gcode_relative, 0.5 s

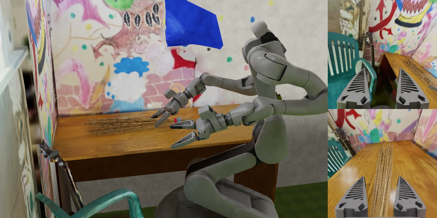R 520 -179 30, 71 43 -56, 44 -89 -12, 118. L 357 267 155, 93 2 -36, 14 -94 31, 118. Camera 195 1716 815, 13 -93 -34, -99 -14 0

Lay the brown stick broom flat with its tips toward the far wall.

T1 G91 G1 X-23.4 Y-9.2 Z71.7 A5.2 B-9.8 C-1.7 S119.7
